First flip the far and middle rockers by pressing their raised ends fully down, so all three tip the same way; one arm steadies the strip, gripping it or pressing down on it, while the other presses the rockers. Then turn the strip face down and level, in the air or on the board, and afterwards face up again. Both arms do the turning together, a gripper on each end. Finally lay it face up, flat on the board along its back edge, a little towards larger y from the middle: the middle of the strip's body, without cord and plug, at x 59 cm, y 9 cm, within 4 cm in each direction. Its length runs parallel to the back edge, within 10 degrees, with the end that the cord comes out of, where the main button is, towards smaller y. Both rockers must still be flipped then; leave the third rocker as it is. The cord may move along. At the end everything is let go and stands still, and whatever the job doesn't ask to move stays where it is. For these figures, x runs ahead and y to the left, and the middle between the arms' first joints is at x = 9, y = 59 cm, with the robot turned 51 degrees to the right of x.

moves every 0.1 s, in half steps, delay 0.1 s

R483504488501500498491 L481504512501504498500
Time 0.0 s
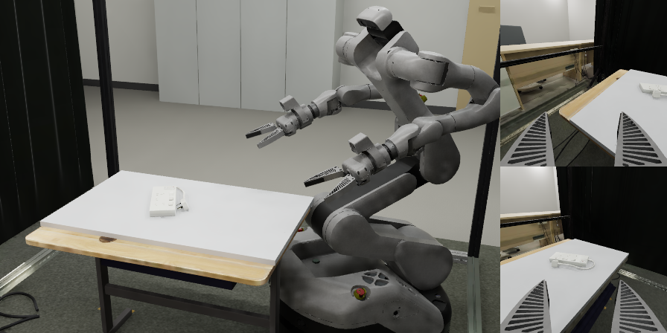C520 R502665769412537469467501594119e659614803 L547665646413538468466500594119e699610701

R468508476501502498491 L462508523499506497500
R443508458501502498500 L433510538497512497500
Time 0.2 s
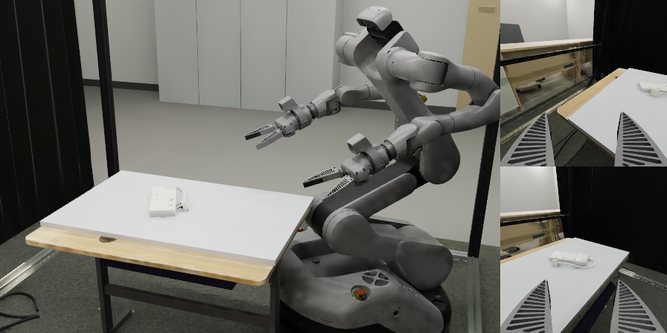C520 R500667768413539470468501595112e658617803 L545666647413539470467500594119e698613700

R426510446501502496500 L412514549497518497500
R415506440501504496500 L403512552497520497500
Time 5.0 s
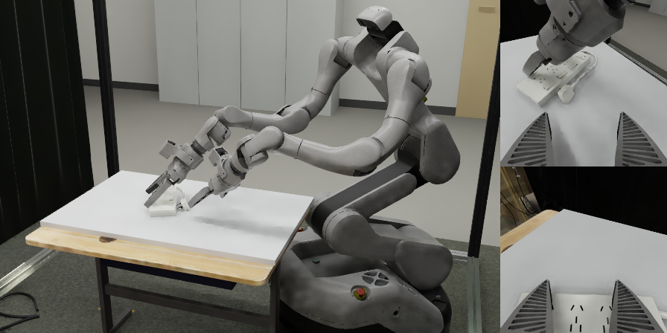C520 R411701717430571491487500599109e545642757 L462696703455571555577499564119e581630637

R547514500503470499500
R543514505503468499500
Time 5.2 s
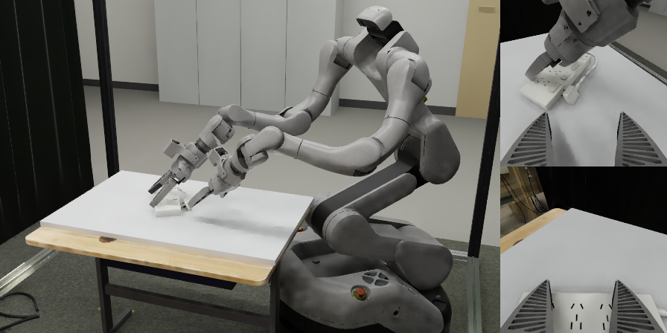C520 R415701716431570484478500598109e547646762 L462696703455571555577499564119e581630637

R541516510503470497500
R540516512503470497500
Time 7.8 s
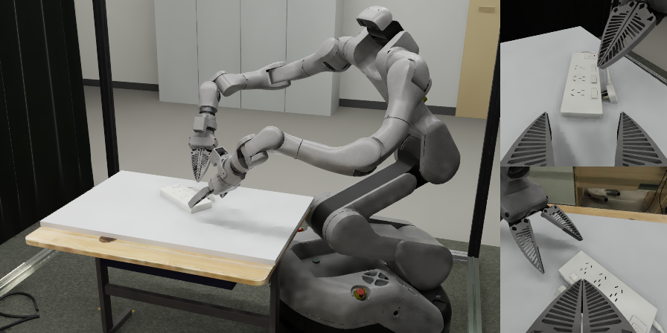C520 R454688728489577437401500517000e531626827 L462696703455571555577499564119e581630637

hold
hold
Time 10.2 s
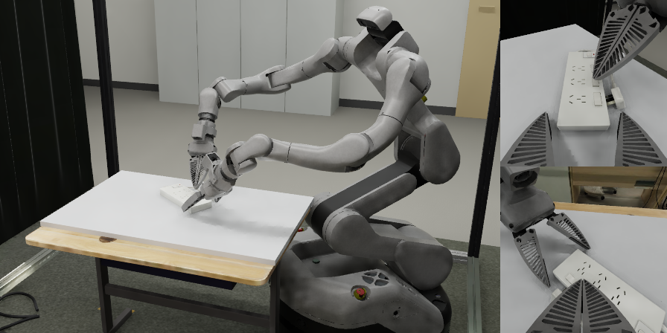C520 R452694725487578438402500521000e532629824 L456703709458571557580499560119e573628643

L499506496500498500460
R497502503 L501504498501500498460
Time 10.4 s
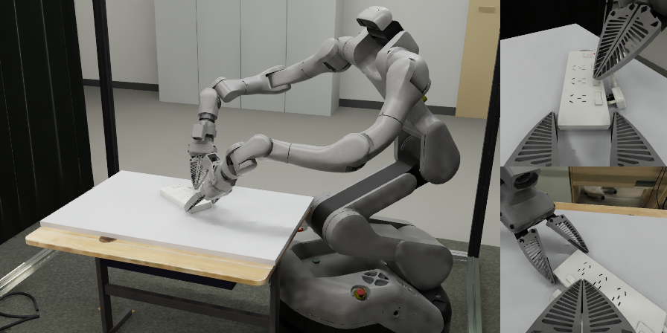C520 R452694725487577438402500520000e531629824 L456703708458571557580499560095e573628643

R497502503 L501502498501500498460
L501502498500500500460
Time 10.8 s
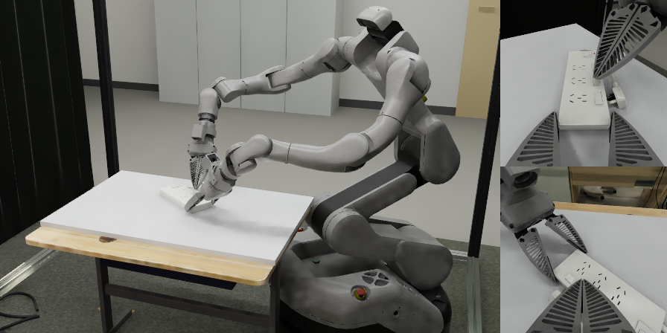C520 R452694725487578438402500521000e531629824 L456703708458571557580499560092e573628643

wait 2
R500510500
R500518500
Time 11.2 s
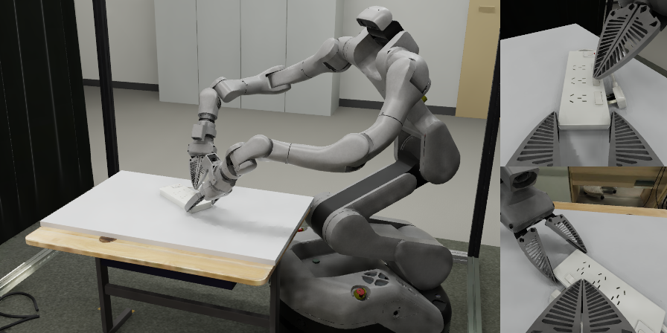C520 R452695725486578439402500521000e532629824 L456703708458571557580499560092e573628643

R501520498
R503518497
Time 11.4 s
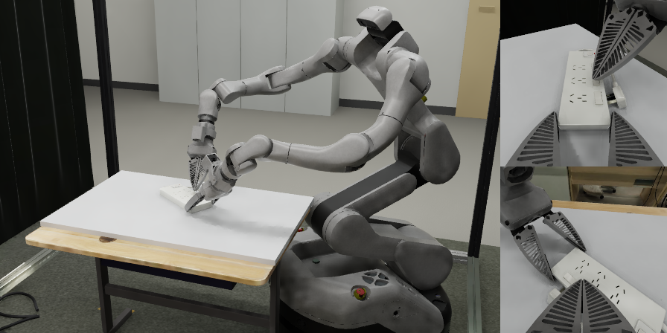C520 R452696725486578439402499521000e532630823 L456703708458571557580499560092e573628643

R503514497
R505514498
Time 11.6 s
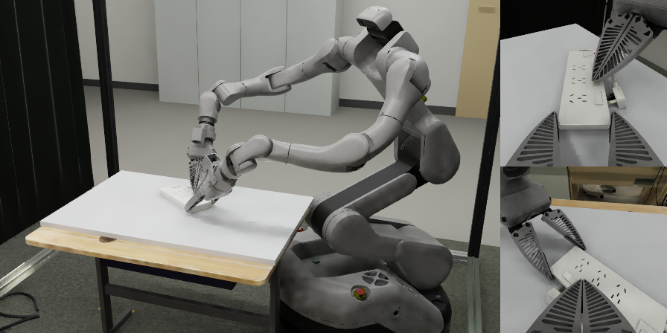C520 R451698725486578439402499521000e532630823 L456703708458571557580499560092e573628643

R503512499
R504510499
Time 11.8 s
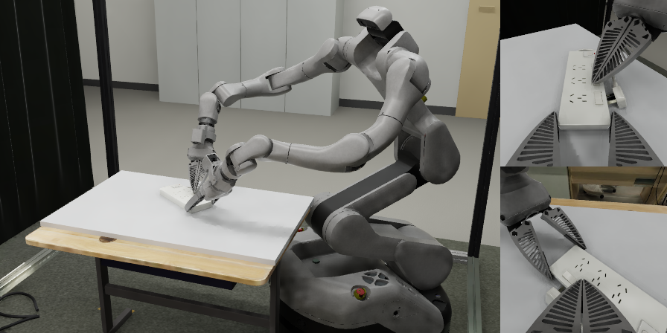C520 R451699725486578438402499521000e532630823 L456703708458571557580499560092e573628643

R504508499
R504508499
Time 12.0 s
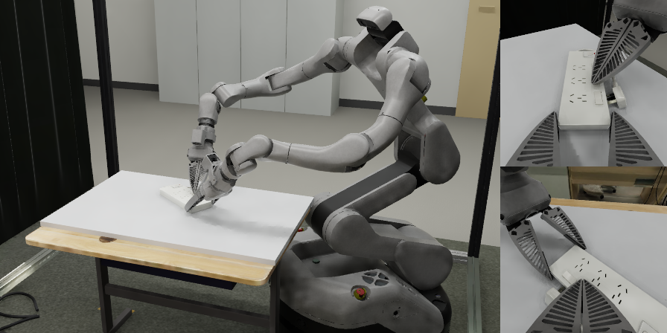C520 R451699725486577438402499521000e532631823 L456703708458571557580499560092e573628643

R504496499
R504484501
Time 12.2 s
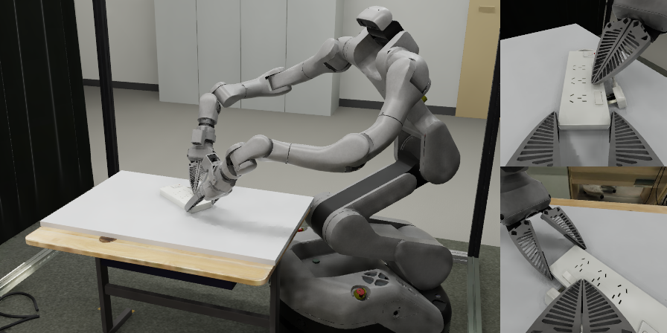C520 R451699725486577438402499521000e532631823 L456703708458571557580499560092e573628643

R516476486
R523470470
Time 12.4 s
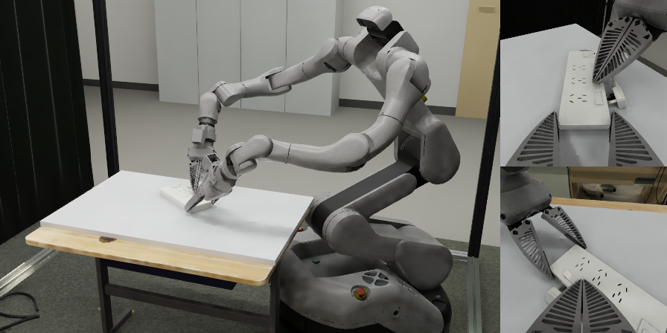C520 R452698725486578439402499521000e532630823 L456703708458571557580499560092e573628643

R531482460
R533494456
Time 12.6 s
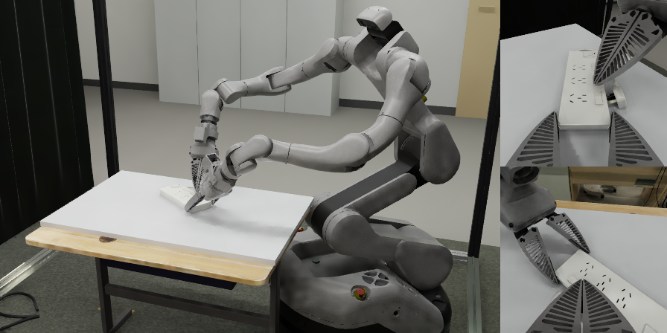C520 R454695722486578439402499521000e532630823 L456703708458571557580499560092e573628643

R529506466
R521512476
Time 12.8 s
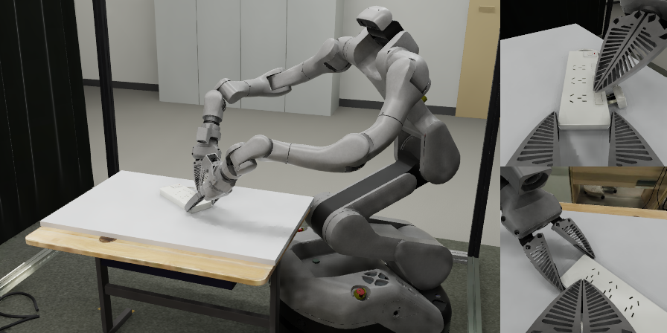C520 R457695719486578439402499521000e532631822 L456703708458571557580499560092e573628643

R513514488
R511516493
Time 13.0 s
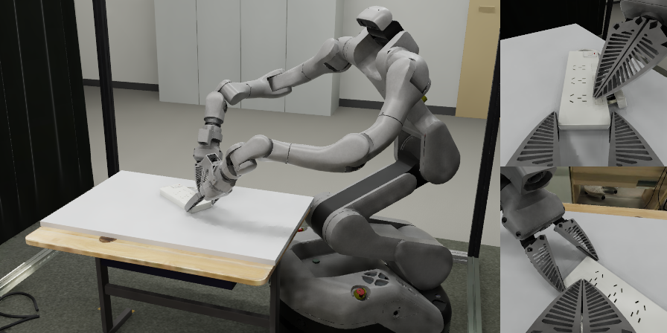C520 R457696717486578439402499521000e532632821 L456703708458571557580499560092e573628643

R506516496
R505514498
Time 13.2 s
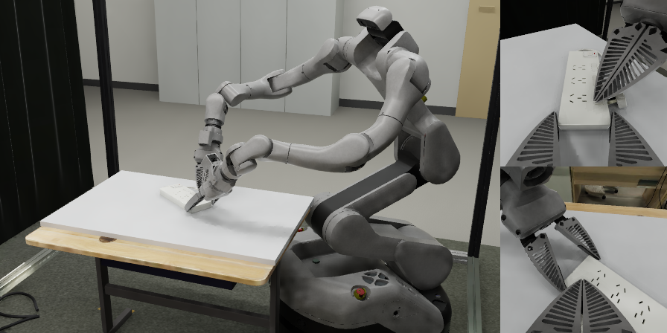C520 R458698717486578439402499521000e533633821 L456703708458571557580499560092e573628643

R503510499
R503510499
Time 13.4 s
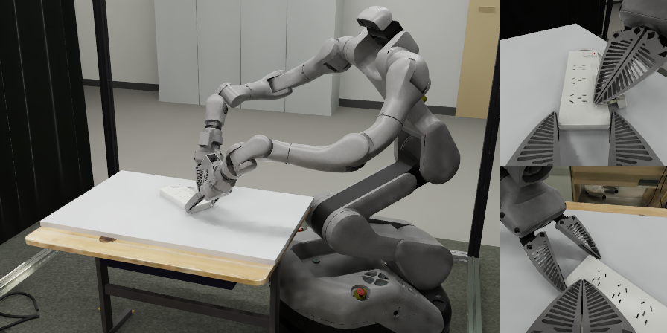C520 R458699716486578438402499521000e533633821 L456703708458571557580499560092e573628643

R504508499
R504508499
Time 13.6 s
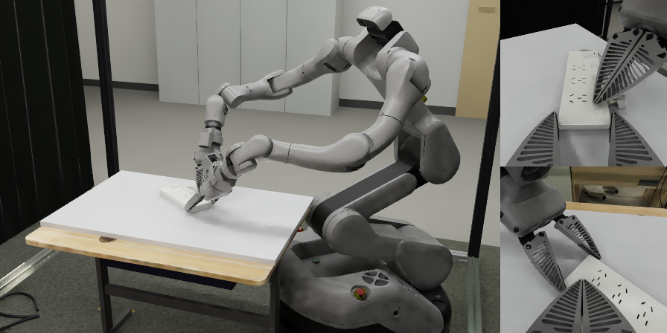C520 R458699716486577438402499521000e533633821 L456703708458571557580499560092e573628643

R504496499
R504484501
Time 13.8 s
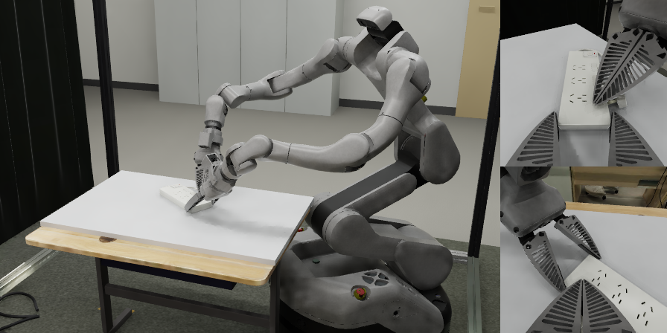C520 R458699716486578438402499521000e533633821 L456703708458571557580499560092e573628643

R509470503
R509456503
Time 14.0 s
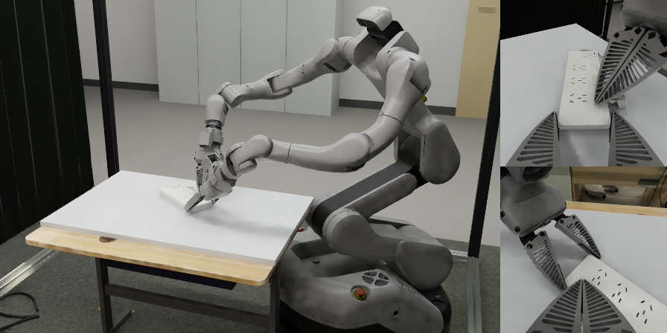C520 R459698717486578439402499521000e533633821 L456703708458571557580499560092e573628643

R517460512
R520464520e513494524
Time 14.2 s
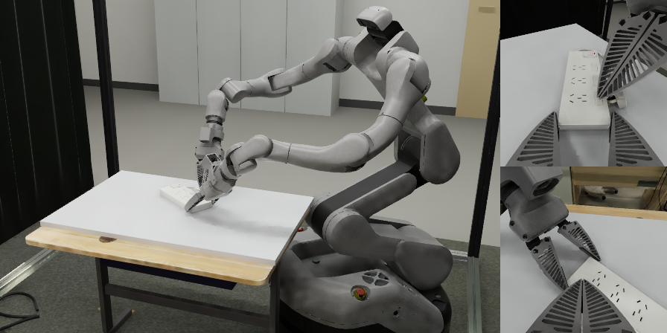C520 R459693717486578439402499521000e533631823 L456703708458571557580499560092e573628643

R517484517e514502516
R512504507
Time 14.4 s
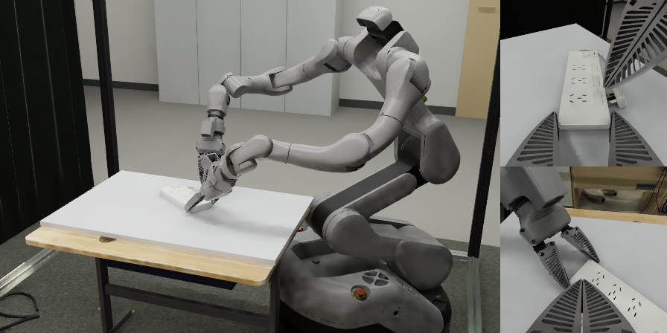C520 R460689719486577438402499521000e533631824 L456703708458571557580499560092e573628643

R506504500
R504500499
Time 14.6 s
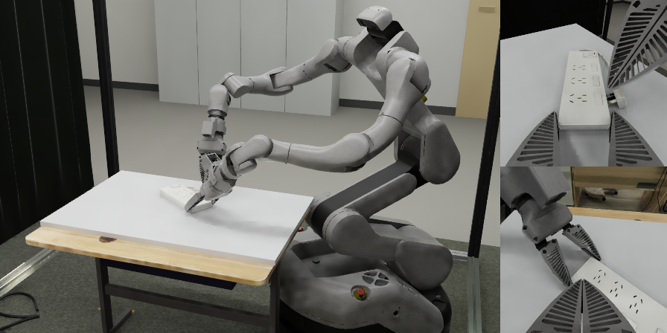C520 R461690720486578439402499521000e534631825 L456703708458571557580499560092e573628643

R504500499
R504500499
hold
